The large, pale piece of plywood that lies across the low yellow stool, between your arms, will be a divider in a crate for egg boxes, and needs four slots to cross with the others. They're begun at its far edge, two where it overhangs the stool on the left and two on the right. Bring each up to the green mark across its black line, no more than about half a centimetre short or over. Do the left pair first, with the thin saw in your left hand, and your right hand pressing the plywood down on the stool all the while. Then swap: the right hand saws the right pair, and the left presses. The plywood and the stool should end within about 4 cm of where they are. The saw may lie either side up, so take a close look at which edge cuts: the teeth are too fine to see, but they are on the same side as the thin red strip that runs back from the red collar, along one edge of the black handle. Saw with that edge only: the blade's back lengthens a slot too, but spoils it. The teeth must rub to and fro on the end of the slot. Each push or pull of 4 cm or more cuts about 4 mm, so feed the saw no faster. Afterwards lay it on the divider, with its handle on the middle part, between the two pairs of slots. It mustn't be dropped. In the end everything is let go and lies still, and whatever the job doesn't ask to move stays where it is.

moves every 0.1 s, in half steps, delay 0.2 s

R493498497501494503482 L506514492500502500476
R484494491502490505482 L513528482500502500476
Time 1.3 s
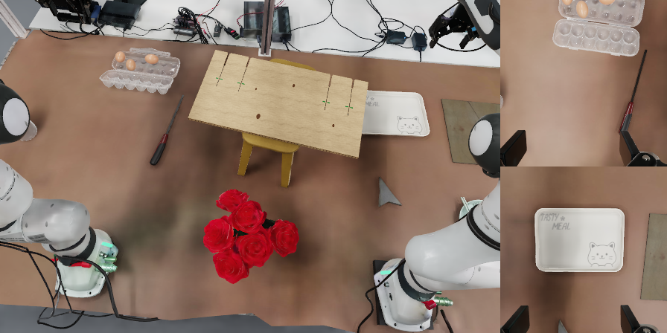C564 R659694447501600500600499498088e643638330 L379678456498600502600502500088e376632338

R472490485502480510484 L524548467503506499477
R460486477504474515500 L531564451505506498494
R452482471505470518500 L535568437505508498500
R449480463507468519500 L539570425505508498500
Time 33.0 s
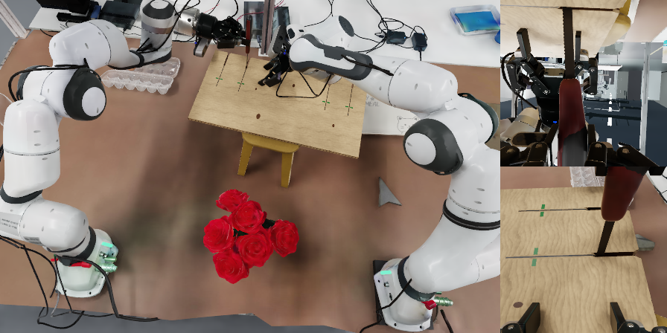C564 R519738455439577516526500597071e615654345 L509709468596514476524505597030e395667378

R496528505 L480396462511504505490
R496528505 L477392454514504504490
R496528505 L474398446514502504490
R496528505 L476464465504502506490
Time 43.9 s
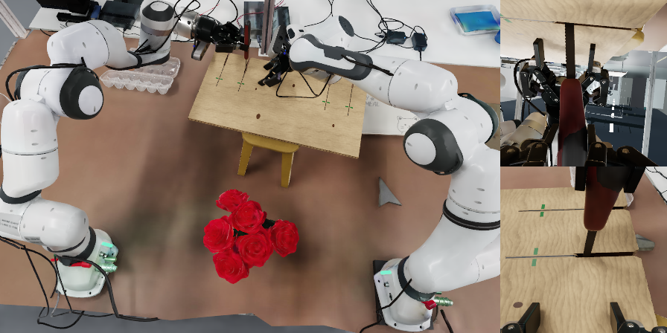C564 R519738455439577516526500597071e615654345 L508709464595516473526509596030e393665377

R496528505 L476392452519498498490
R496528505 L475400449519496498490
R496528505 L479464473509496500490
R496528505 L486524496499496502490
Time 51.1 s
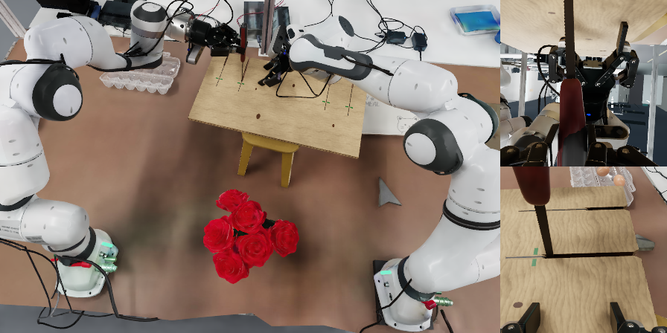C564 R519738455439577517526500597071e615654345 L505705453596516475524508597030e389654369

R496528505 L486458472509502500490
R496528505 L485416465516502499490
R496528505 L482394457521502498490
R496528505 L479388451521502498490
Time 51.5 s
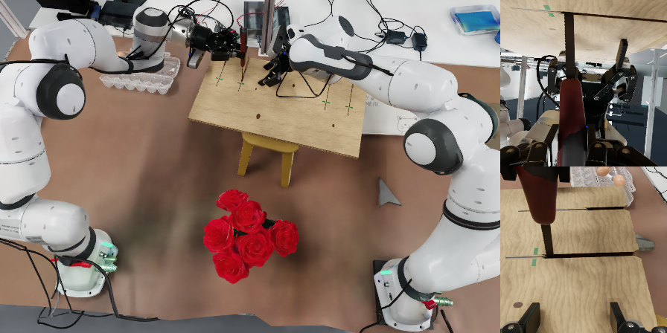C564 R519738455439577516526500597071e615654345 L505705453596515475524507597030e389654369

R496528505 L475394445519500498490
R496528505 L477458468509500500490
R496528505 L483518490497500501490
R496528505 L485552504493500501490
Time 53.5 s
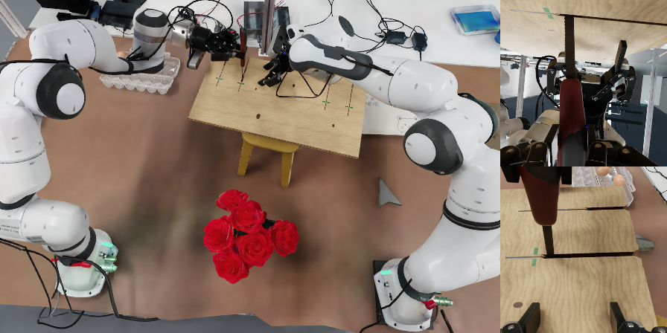C564 R519738455439577517526500597071e615654345 L505709455596514475524510597030e389656372

R496528505 L498510504499504506490
R496528505 L496510500499504506490
R496528505 L495512498499504506490
R496528505 L494510495501504507490
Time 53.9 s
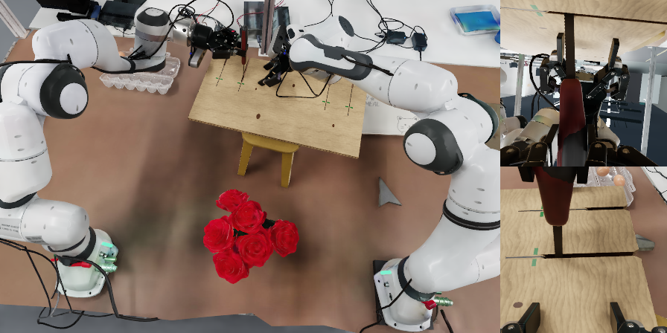C564 R519738455439577517526500597071e615654345 L506709457596513476523510597030e390658373

R496528505 L494510495501504507490
R496528505 L494508495499504506490
R496528505 L495504496
R496528505 L495504498
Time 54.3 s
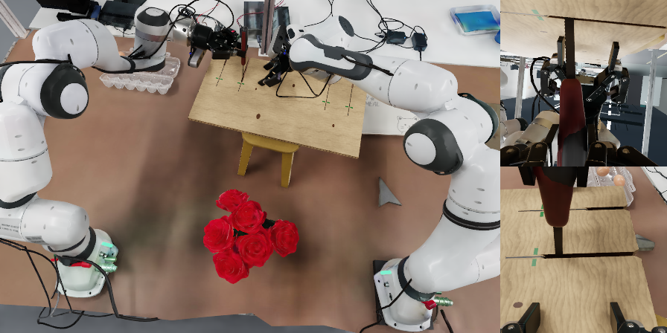C564 R519738455439577517526500597071e615654345 L506710456596516475524510597030e390658373

R496528505 L495502498
R496528505 L495502498
R496528505 L494502499
R496528505 L496502500
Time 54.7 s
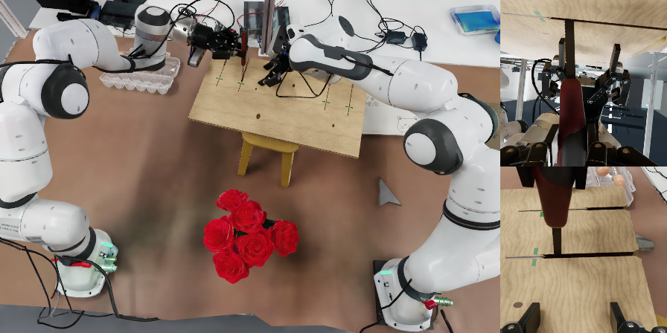C564 R519738455439577517526500597071e615654345 L506710456595517474525511596030e390658373

R496528505
R496528505
R496528505
R497528503 L495500487
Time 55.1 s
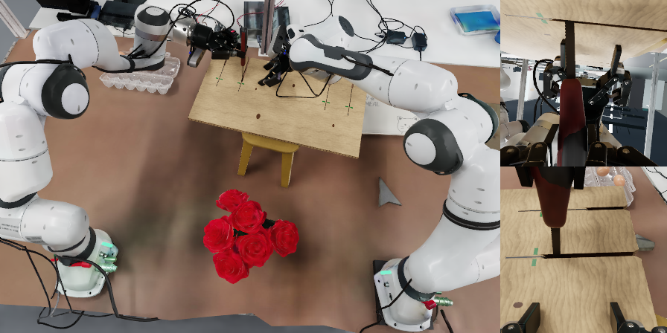C564 R519738455439577517526500597071e615654345 L505710456595516473525511596030e390658373

R496528505 L491500472
R496528505 L491500467
R496528505 L490500465
R496528505 L488466459508500497490
R496528505 L488432455515498496490
R497528503 L486402454520498494490
R497528503 L489386453520498494490
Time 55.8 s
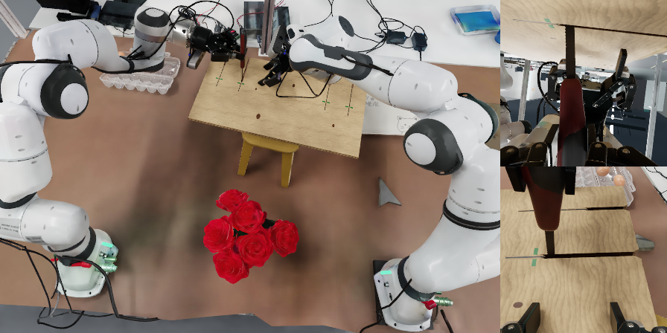C564 R519738455439577517526500597071e615654345 L505709454595517472526510596030e389656371

R497528503 L488384450521496492490
R497528503 L488390449521496492490
R497528503 L494450471510496493490
R497528503 L502506496500496496490
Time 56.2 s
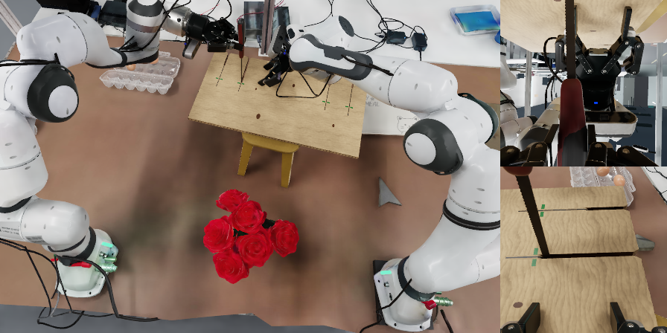C564 R519738455439577517526500597071e615654345 L503693450595519473527500596030e388650366

R496528505 L505538509494496495490
R497528503 L508570517488496497490
R496528505 L511584520486496498490
R497528503 L510562516490496498490
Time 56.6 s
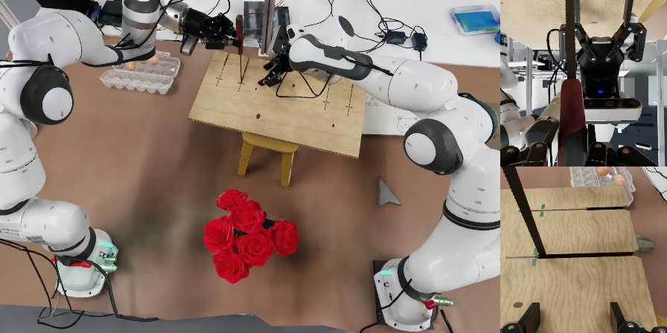C564 R519738455439577517526500597071e615654345 L503695450595519473527502596030e388649364

R497528503 L513562515490496498490
R497528503 L514564513490496498490
R497528503 L515546511492496498490
R497528503 L511498496502496496490
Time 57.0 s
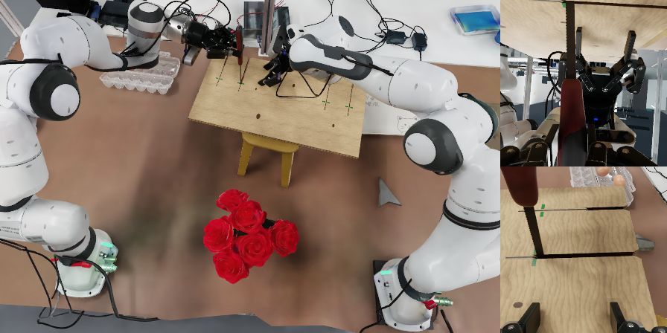C564 R519738455439577517526500597071e615654345 L502706451594518472526509596030e388653369

R497528503 L507446484511496494490
R497528503 L506406477519496493490
R497528503 L504384471521496492490
R497528503 L501378463522496490490
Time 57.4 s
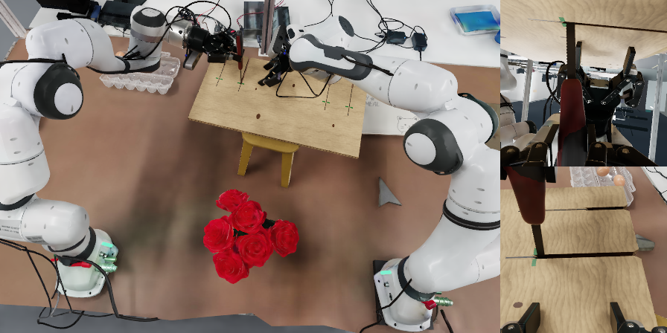C564 R519738455439577517526500596071e615654345 L503707452595517472527509596030e388653369

R497528503 L497382459522496490490
R497528503 L500444476510496493490
R497528503 L505502498500496496490
R496528505 L507536510494496495490
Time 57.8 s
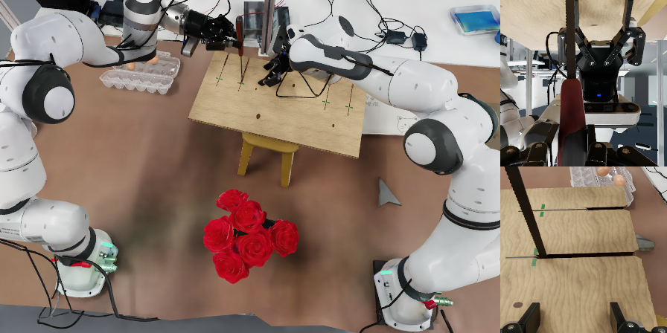C564 R519738455439577517526500596071e615654345 L503690449595519474527498596030e388649364

R497528503 L510568516488496497490
R497528503 L511578518486496498490
R497528503 L512560517490496498490
R497528503 L513552515490496498490
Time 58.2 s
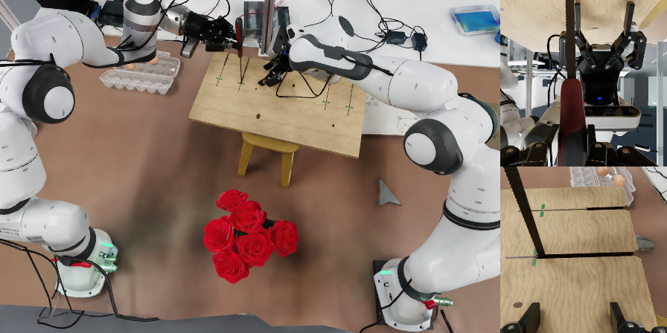C564 R519738455439577517526500596071e615654345 L502698450595518473527504596030e388650365

R497528503 L514540513493496497490
R497528503 L515536511495496498490
R497528503 L514522508
R497528503 L513516506498496499490
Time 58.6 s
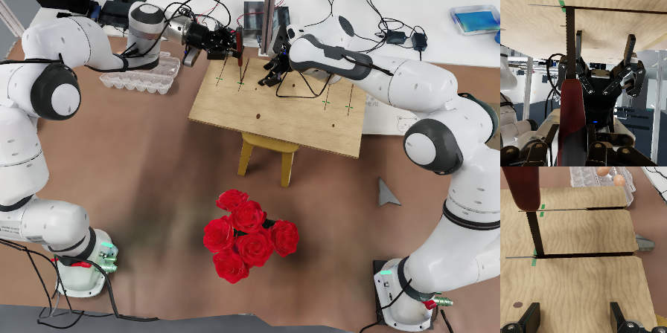C564 R519738455439577517526500596071e615654345 L502708452595517472526510596030e388654370

R497528503 L512512503
R497528503 L514504508
R497528503 L516502514
R497528503 L518500519
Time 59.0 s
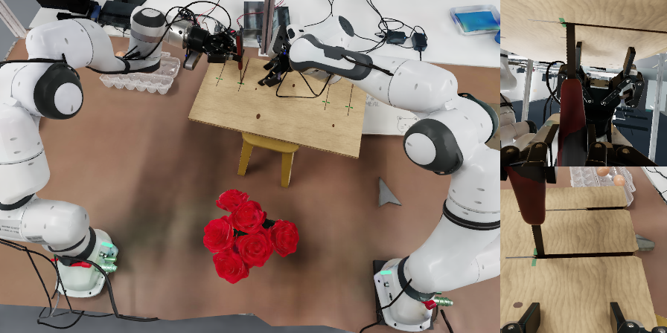C564 R519738455439577517526500596071e615654345 L502710452595517472526511596030e388655371

R497528503 L520500524
R497528503 L521500527
R497528503 L520500524
R497528503 L519498517
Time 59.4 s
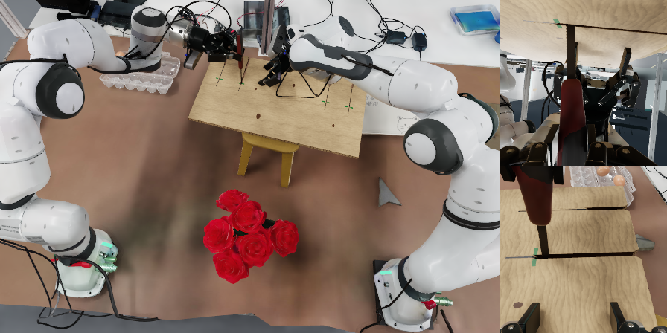C564 R519738455439577517526500596071e615654345 L503710454595517472526511596030e388656372

R497528503 L517498512
R497528503 L516496507
R497528503 L515496505
R497528503 L516496503
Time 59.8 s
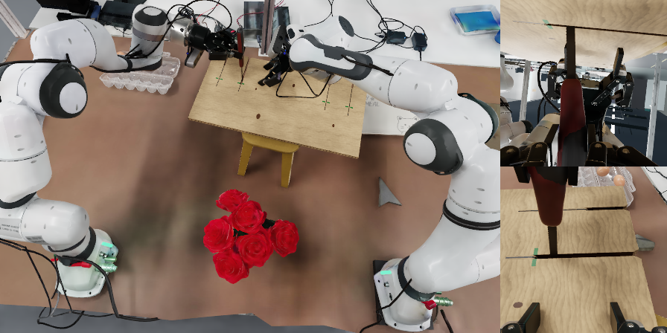C564 R519738455439577517526500596071e615654345 L503710456595517473526511596030e389658373

R497528503 L514498504
R497528503 L510498502
R497528503 L507498503
R497528503 L504498502
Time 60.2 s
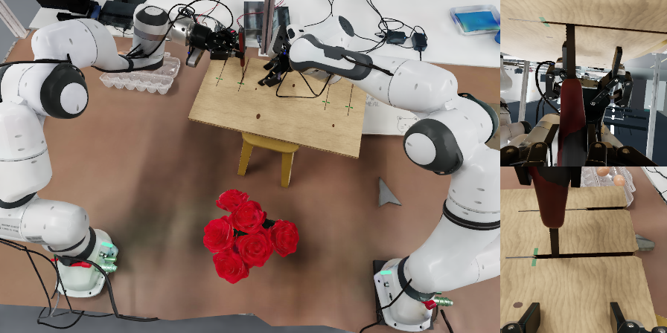C564 R519738455439577517526500596071e615654345 L504710456595517473525510596030e389658373

R497528503 L504498502
R497528503
R497528503
R497528503
R497528503
R497528503
R497528503
R497528503
R497528503
R497528503 L505498518496500498490
R497528503 L511500534
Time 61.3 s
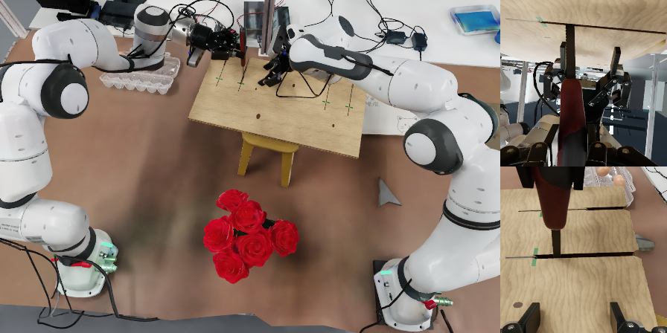C564 R519738455439577517526500596071e615654345 L505710456595517474525510596030e390658373

R497528503 L515502553503500497490
R497528503 L516504567512502497490
R497528503 L514508561527502495490
R497528503 L511510553540502494490
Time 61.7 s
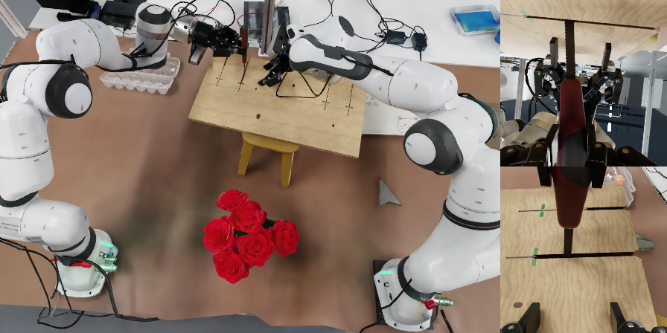C564 R519738455439577517526500596071e615654345 L507709461596515475524509597030e391662376

R497528503 L507512543552504493490
R497528503 L503512537556504493490
R497528503 L500514533558504493490
R497528503 L501518531558502493490
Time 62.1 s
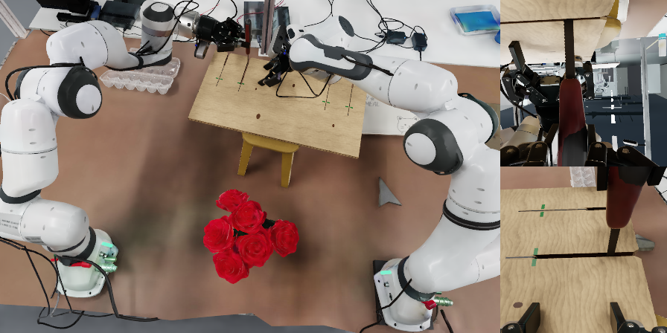C564 R519738455439577517526500596071e615654345 L509710469597513478523488597030e393668380

R497528503 L489518530553502494490
R497528503 L476516529551502495490
R497528503 L446508526537502497490
R497528503 L426502523525502498490
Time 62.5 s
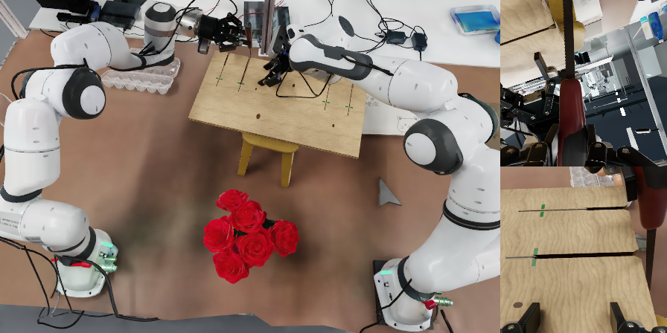C564 R519738455439577517526500596071e615654345 L510712473597514482522462590030e393671381

R497528503 L415496518515502500490
R497528503 L418496506510504502490
R497528503 L428498494503506503490
R497528503 L441500484498508505490
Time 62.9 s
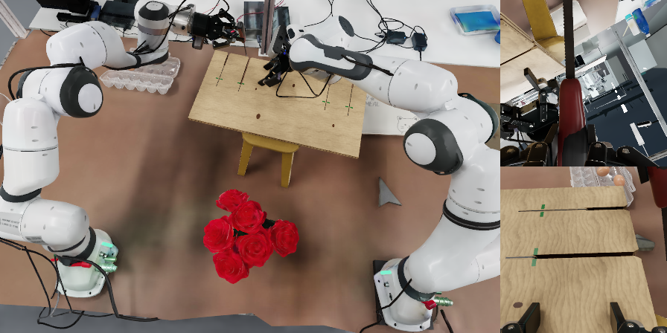C564 R519738455439577517526500596071e615654345 L501712479598513486518454587030e390671382

R497528503 L449504477495508506490
R497528503 L454506475494508508490
R497528503 L456508476493508510490
R497528503 L456510476492508512490
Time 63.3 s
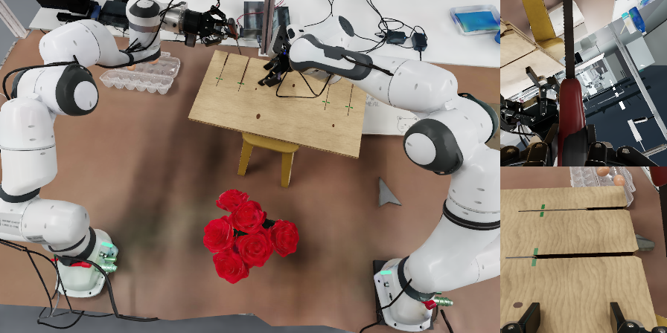C564 R519738455439577517526500596071e615654345 L496711481598511485518455587030e388671382

R497528503 L457510474492508512490
R497528503 L458508472487508514490
R497528503 L461506469481508513490
R497528503 L466504469485506513490
